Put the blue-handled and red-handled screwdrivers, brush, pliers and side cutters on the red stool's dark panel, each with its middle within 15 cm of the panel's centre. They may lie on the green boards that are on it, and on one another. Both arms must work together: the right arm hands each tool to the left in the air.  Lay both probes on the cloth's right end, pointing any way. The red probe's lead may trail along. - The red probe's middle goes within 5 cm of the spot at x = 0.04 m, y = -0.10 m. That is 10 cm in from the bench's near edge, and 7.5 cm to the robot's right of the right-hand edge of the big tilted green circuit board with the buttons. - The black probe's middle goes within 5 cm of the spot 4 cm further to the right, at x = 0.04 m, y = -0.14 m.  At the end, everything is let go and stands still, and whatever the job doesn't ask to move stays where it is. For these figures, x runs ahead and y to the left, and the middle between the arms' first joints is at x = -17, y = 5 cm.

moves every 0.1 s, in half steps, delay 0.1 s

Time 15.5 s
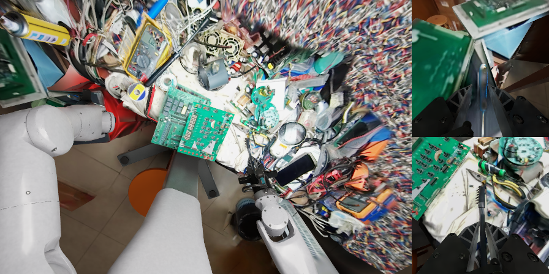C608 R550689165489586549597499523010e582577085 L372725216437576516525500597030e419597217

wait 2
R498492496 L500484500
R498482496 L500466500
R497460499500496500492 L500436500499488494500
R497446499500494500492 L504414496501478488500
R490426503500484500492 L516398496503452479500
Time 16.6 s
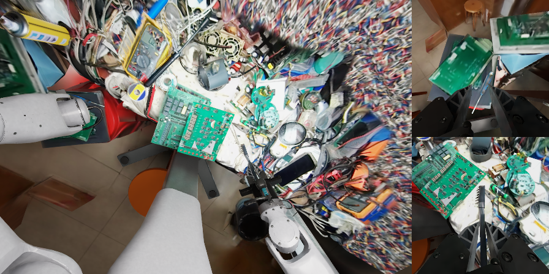C608 R543669167479587545591501541010e590560093 L379696213452587487474500596030e399563223

R415466566505468502492 L592424496504418491500
R407476577507474505492e440658470 L603428499504420494500
R401478579507476505492e445650510 L606432498503420496500e489458488
R401480579505476506492 L607434499501422497500e509454504
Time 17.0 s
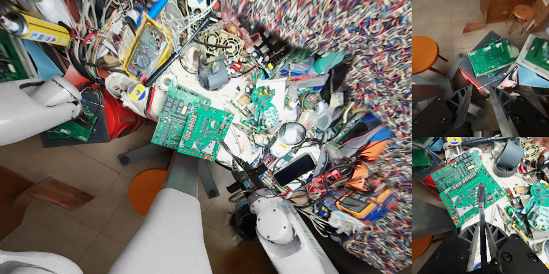C608 R527664176470587538578500562010e583579090 L397680210470588464424501565030e388551215

R403482578505472506492 L601430500501422502500
R408484580506472504492 L605434503500420500500
R408484576506470504492 L606440502499422498500
R406484572506470504492 L603446504497424499500
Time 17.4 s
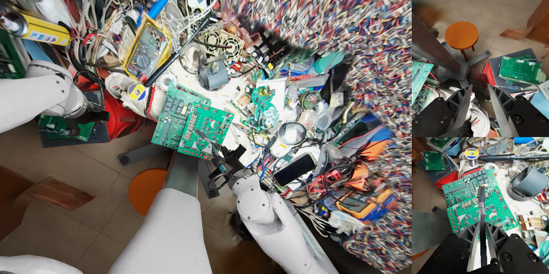C608 R509662189461586532565501576010e577600104 L419667208496588452401501510030e389543215

R410486570505472502492 L605448503496424500500
R415486563505474502492 L606456507495424498500
R424486559503476501492 L609462507496424496500
R440490546503480501492 L612472508493424495500
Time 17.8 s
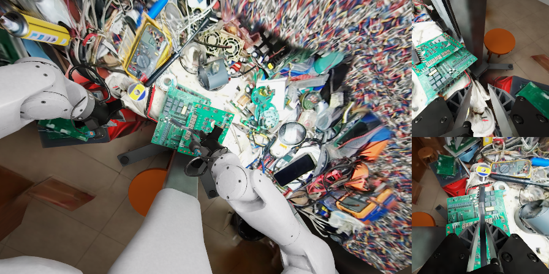C608 R492661201454585525549501587010e572608125 L441657210524586455411501454030e388538213

R452490538504484500492 L617476510491424491500
R465496524502488499492 L613484510491428491500
R473496518500492500492 L605490503491434491500
R488498511 L579514492495460494500
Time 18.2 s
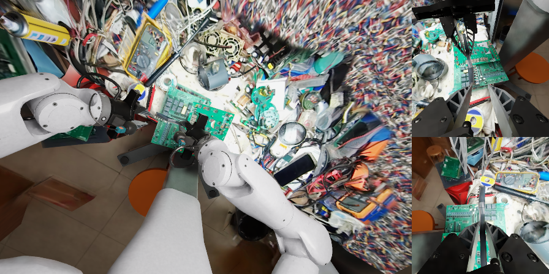C608 R483659207452585521540500592010e569609137 L464653213550582472449501414030e386541212

R495500503 L555536481496484497500
L532542479
L518536482
Re493508495 L508520489
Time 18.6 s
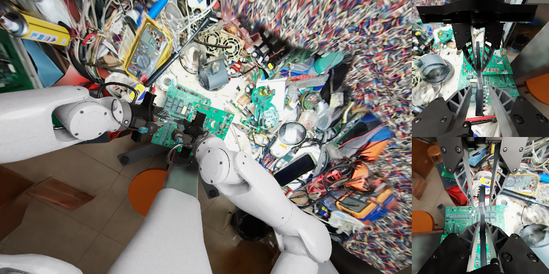C608 R482659208452585521539500592010e568609139 L475658211555581478461501408030e391545217

Re493508495 L502508495
hold
hold
hold
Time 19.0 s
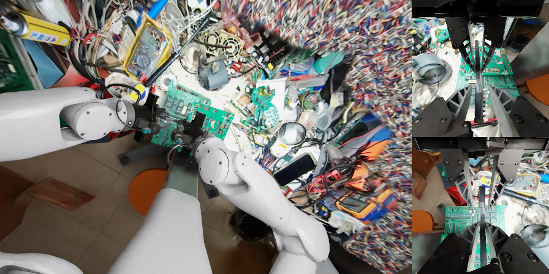C608 R482659208452585521539500592010e567610138 L476660210554581477461500408030e393546219

hold
L500502500500500500470
L500500500500500500470
L500500500500500500484
L499500498498500501489
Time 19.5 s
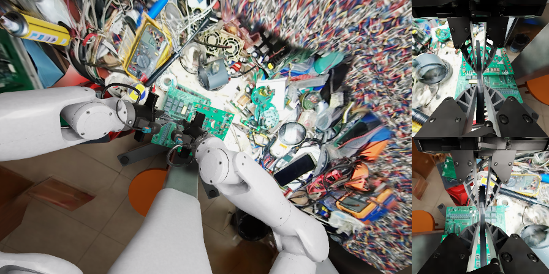C608 R482659208451585520539500592010e567610138 L476660211555581477461501408012e393546219

L499500498498500501489
L501500497500500500489
hold
hold
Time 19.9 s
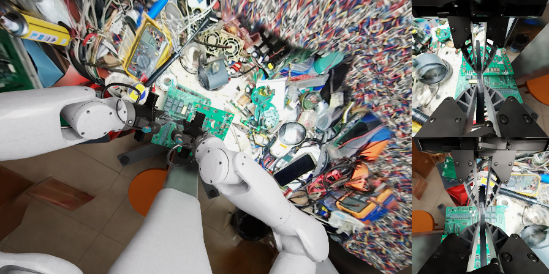C608 R482659208451585520539500592010e567610138 L476660211555581477461501408012e393546219

L498500496
L498500496
L500500496
L500500496
L498500496
L498500496
L498500496
L498500496
L498500496
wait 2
R501500502500500500520
R501500502500500500520
R501500502500500500516
L502500504
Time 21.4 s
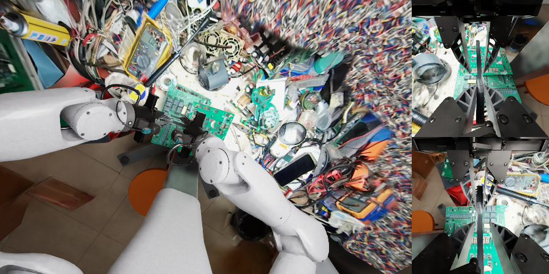C608 R482659208451585520539500592027e567610138 L476660210554581477461500408012e393546219

L502500504
L502500504
hold
R503492496
R509484495
R519468493 L486496507
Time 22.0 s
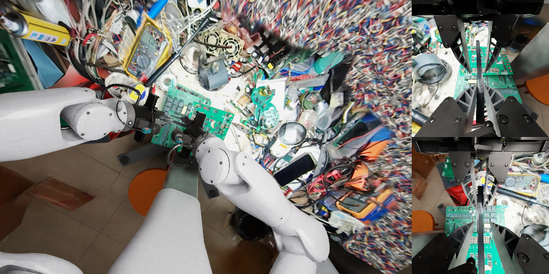C608 R483658208451585520539500592029e568609138 L476660210555581477461500408012e393546219

R528458488 L469492514
R545462475502508499500 L436490515504516503490
R562474462502514499500 L411490509504532504490
R577498443499520498500 L386494504508550507490
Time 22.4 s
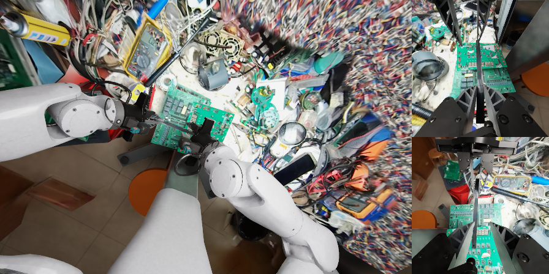C608 R489651204451584523542499591029e573606133 L466659210551582472452500413012e388545214

R585512432496526497500 L368496495511564508490
R585520423495528498500 L364504484511570508490e473488464
R584522422495526498500 L366512478510570506490e484484477
R585522419495526498500 L370524465506572504490
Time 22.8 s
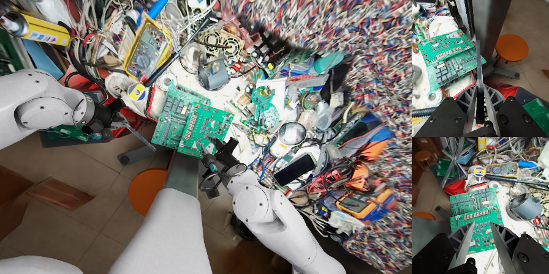C608 R505651194457584531557499582029e580598112 L439660207529586458416501446012e382542207

R586522418495526498500 L371532458506574504490
R585524416495526498500 L375540449504572503490
R586526414492526497500 L379544443501572502490
R584526410491526496500 L384548435500572500490
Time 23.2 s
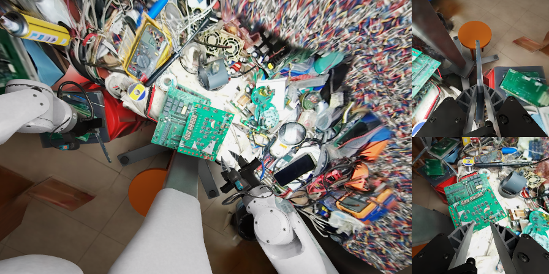C608 R522653182463584540572499569029e585578094 L412667199502589454400501498012e381541206

R586526409491524496500 L389550431500570500490
R584528404488520495500 L389550426498570501490
R590528403487518493500e509362598 L388552425497570499490
R591526414492522493500e496412563 L387554423496570500490
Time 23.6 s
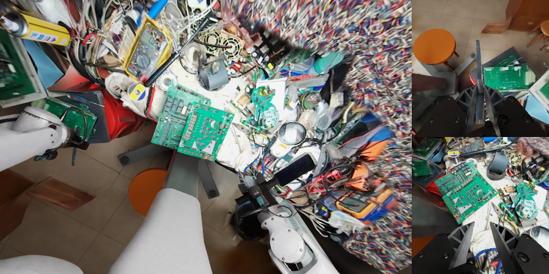C608 R537656168470584546585501553029e593544103 L388678188478590462414500551012e378546203

R593528419493524495500 L384554422496570502490
R583540424492528497500 L389562426496572504490e467566447
R581550434494530496500 L392570429496572509490e452580401
R557558449497528499500 L414586445495568516490
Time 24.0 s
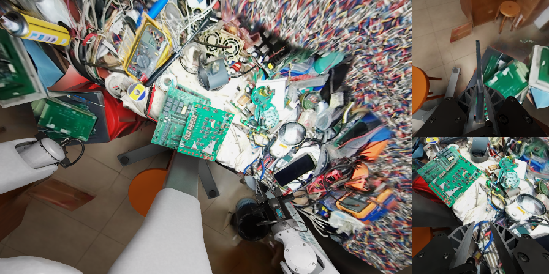C608 R555662154481586548593500537029e593535109 L365690177459589480455499589012e374556195

R542564459497524499500 L426596457495566521490
R523560475498520501500 L454600481497558521490e504626393
R516554483498516501500 L472598489497552524490e526626431
R507538492498512501500 L499572498498530514490
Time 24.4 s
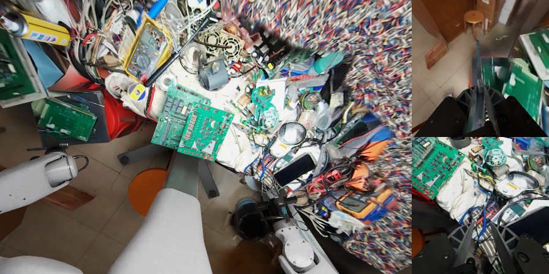C608 R563674148490586549597499522029e593544103 L351706171441581499498500600012e369575175

R502526495499508503500 L502544508500518509490
R498512496 L497520508501508506490
R500506496 L503508501e506510508
L504502503e503502510
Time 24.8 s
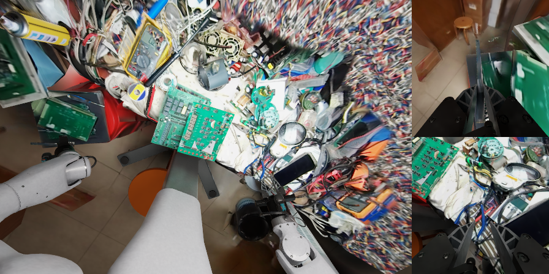C608 R564678147491586549598500518029e593549099 L350714171437577506510501600012e373587171

L501500506
L499500507
L498500505
L498500505
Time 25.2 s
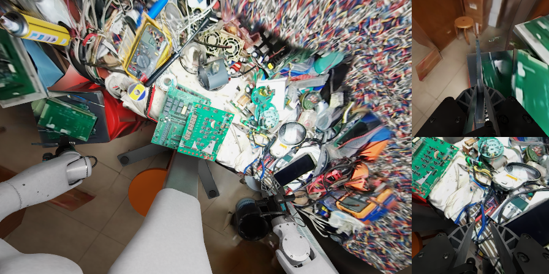C608 R564678147491587549598500518029e593549099 L351714171437577506509501600012e374587172

L500500504
L500500504
L500500504
L500500504
L500500504
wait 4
R499510503 L500508500
R499520507500498500500 L500518500
R496536511 L502534495
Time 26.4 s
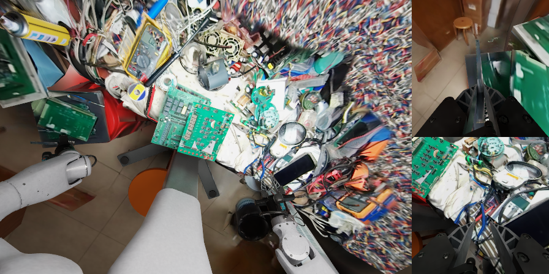C608 R564680147491587549598500518029e592551098 L350715172436577507510500599012e374588172

R497546517502498499500 L502542495e524536508
R497542517 L502536495e523532515
R499532516502500499500 L504528503
R499524512 L504522500
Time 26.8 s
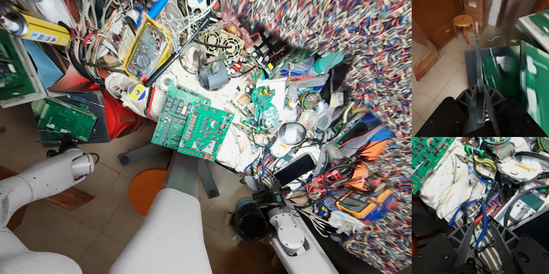C608 R563688148490587549598500520029e590560092 L349722171436577506510500600012e378594173

R500516513 L504518496
R500508509 L504510496
R501502506 L504504496e504502512
L505502497e504500512
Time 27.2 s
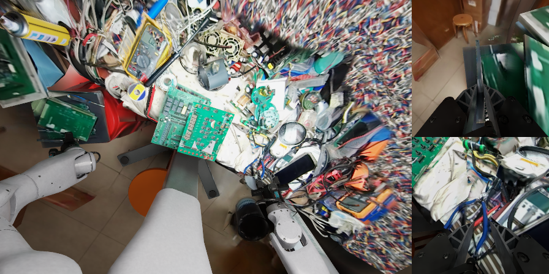C608 R563691150490587549598500520029e588565089 L349724171436577506510500600012e380596173

hold
hold
hold
hold
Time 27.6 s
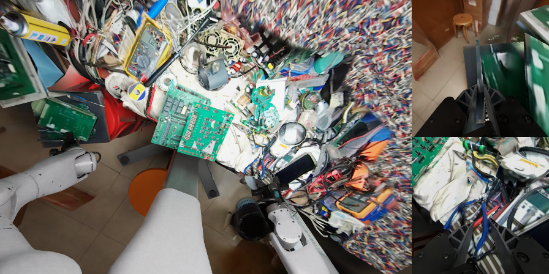C608 R563691150490587549598500520029e588565089 L350724171437577506510500600012e380596174

R500500500500500500472 L501500497499500498521
R500500500500500500472 L502500499499500498521
R500500500500500500485 L499500498500500500517
R500500500500500500487
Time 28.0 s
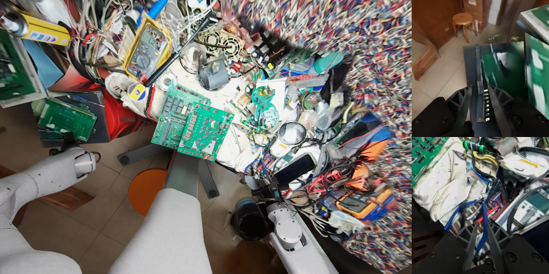C608 R563691150490587549598500520015e588565089 L350724171437577506510500600030e380596174

R500500500500500500487
R500500500500500500487
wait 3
R499488498 L500484500
R497476495 L500466500
R491452491500492500490 L503434496500492496500
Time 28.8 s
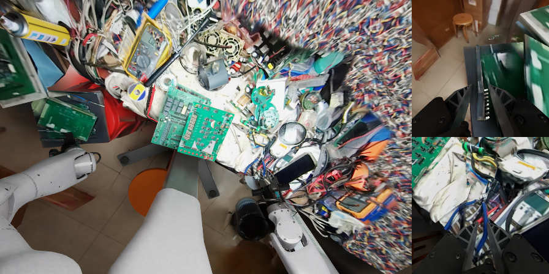C608 R564689151491586549598499520015e589562091 L350723171437577506510500600032e378593175

R486434489498486501490 L506412495499484489500
R479414497498474501490 L519390497503460479500
R473400505498462501490 L532378497504438469500
R447416529498454501490 L558386522503432476500
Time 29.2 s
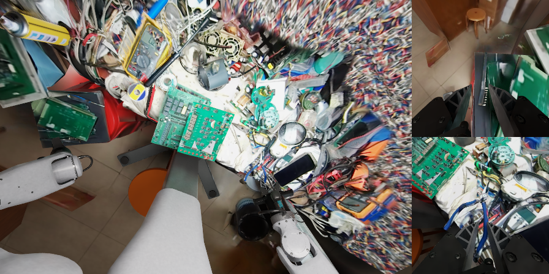C608 R560675151483586548595500532015e593549100 L354705169447585493485499599032e372575182

R430438551499450498490 L576398540502430486500
R411458572503454501490 L607420560504428491500
R405472577503458501490e504552482 L611430569501430497500
R398482578504462504490e481640404 L622440577501430497500
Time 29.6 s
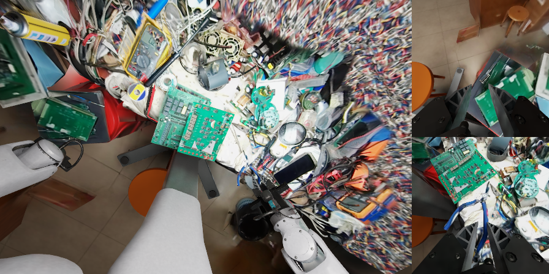C608 R546664161470587538579500562015e593544104 L371686174465588469435501576032e373553196

R394488574503462505490 L621444580504430498500
R391482600509470509490 L624444581504430500500
R390478614511468508490e422726501 L623444579503430501500
R383474615510466511490e445678573 L624446576502430499500
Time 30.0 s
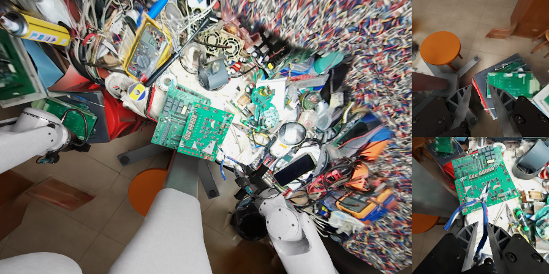C608 R528664171460588525557502582015e585576091 L395674187485588455405500532032e375547198

R390476605508464507490 L624446572501430497500e508490512
R397480597507462505490 L626450568501428497500e508494512
R397480593507460505490 L619452558498428501500
R406484584506462504490 L625456548496428497500
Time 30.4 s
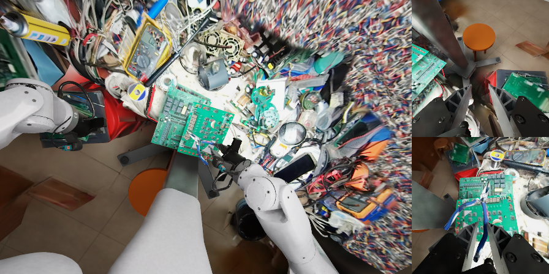C608 R507662189451586515533502594015e576602111 L421663201511587453402500478032e375547199

R410484575505466502490 L634458542496428496500
R427488559503472501490 L643464531492428493500
R439488549504476503490 L649470519490428489500
R459492534503484501490 L639480508491436487500
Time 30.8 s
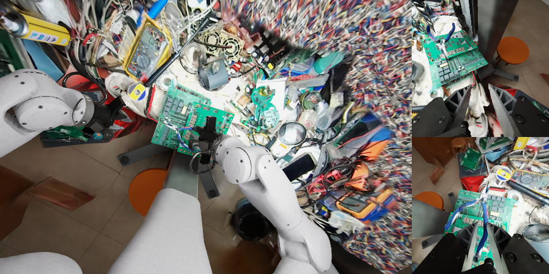C608 R492660201448585506512501599014e570609133 L447656208535585461428498431032e373557196

R470494524502488499490 L625486504493446486500
R483498511500494500490 L593508493495468491500
R493498504 L566528484497486495500e521598471
L546532484498496496500e521574480
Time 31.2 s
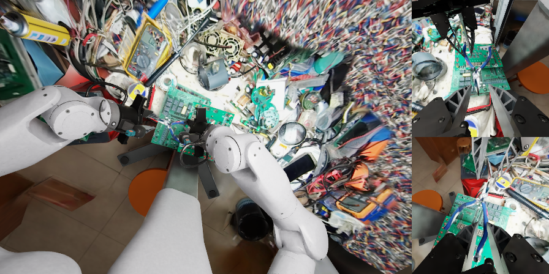C608 R487659206448585503505500600014e566609141 L468657209551582472453499412032e374575190

L532528488
Re509492504 L516514496
Re509492504 L506504499
hold
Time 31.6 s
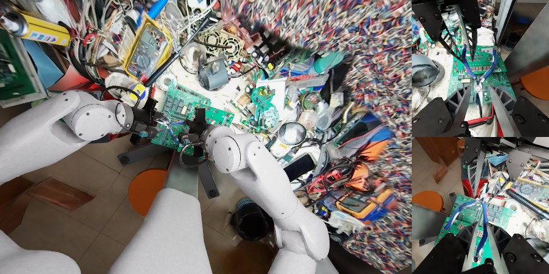C608 R486659205447585503505500600014e567609142 L473661207552581472454498411032e377585187

hold
hold
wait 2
L501500502502500499468
L501500502500500500468
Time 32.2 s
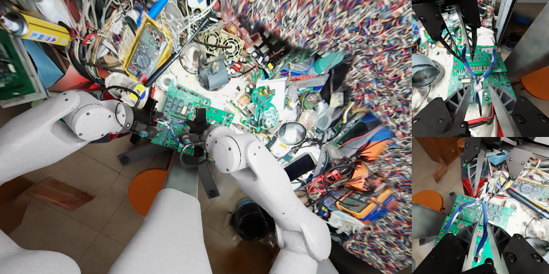C608 R487659205447585503505500600014e567608142 L473661207552581472454499411026e377585187

L499500498500500500482
L498500496500500500487
L498500496500500500487
L498500496498500501487
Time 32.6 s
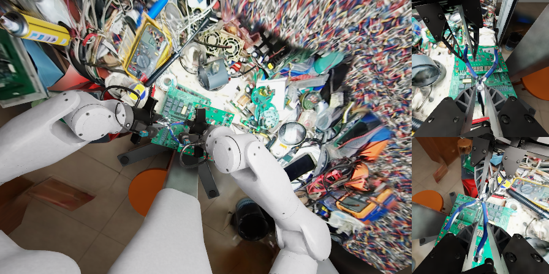C608 R486659205447585503505500600014e567608142 L473661207553581473455499411014e377585187

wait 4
R501500502500500500514
R501500502500500500512
R501502502500500500510
hold
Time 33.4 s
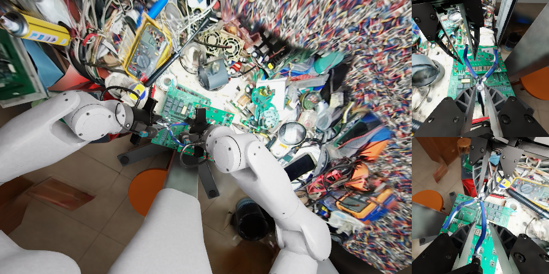C608 R487659205447585503505500600025e568608142 L473661206552581472455498411014e377585187

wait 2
R504488498
R513476498
R530460494500504500500 L486496507
R545450491500510500500 L470492515
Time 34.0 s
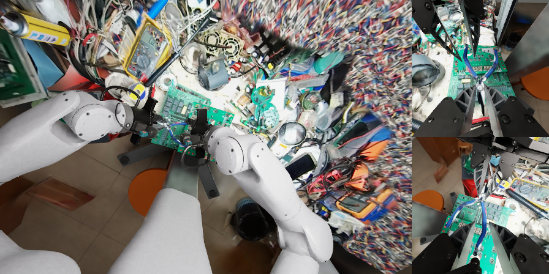C608 R488656205447585503505500600025e569607140 L473661207553580472455498411014e376582188

R564470467500532500500 L429492518503488505490
R579496444500554500500 L413496515504478507490
R552514444496536500500 L424500496501486511490
R552520435495538498500 L401502481498476514490e466514367
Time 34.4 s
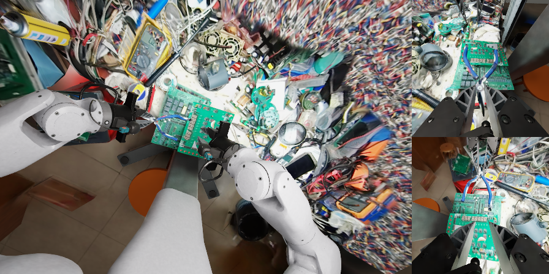C608 R500651200449585517529499596025e575605124 L462659211554582479464500407014e371567185

R567518433497558499500 L373498484502452513490e467534286
R583528407494570501500 L344506476503438514490e487502271
R581530398492570502500 L344514467499438512490
R582532396490570503500 L357524456497442508490
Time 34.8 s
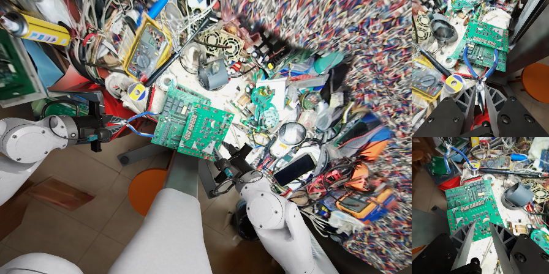C608 R515653190460584537565497576025e573600097 L437660208550586496493500400014e368568154

R584532392490574503500 L358532453499442507490
R590532389492580502500e390412341 L362538444499444507490
R592532386490584503500e367410357 L365542441498444505490
R593534383490586503500e348416382 L368544439497444504490
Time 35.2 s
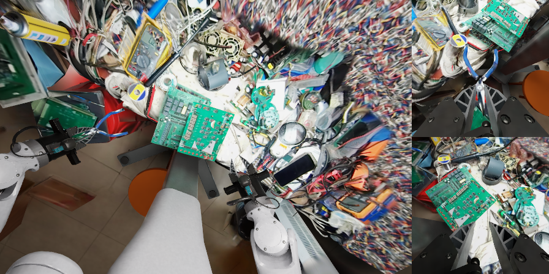C608 R532657176481584550592498539025e558588070 L410666199545588515532501405014e375563128

R582534391491580505500 L368548439496444502490
R570538413494574505500 L373556439497444504490e528510463
R569546424495574503500 L375564444498442505490e525524474
R559556439496572502500 L395580457498442505490
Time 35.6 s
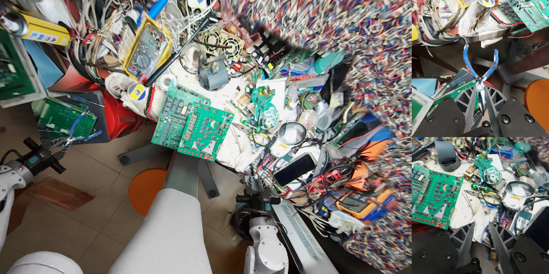C608 R549664158508586550599500485025e530579055 L383676188533589530566501425014e382564118

R549564451499570503500 L411596471501440506490
R529564474501558502500 L445596490501450506490
R518560486501548502500 L468588498500458504490
R508544498502532504500 L488562508502474504490
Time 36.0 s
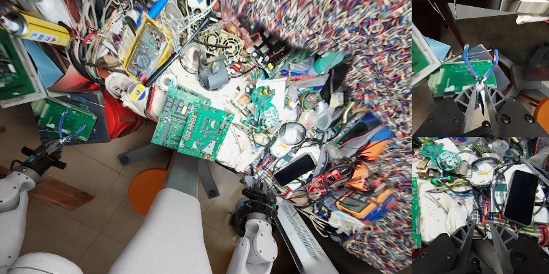C608 R559676148529587541583498444025e510585059 L367694183515591539589505455014e387576116

R503532501502522504500 L496544506501482502490
R500514504503510501500 L500522504500492500490
R496506504 L503508501
R496500502
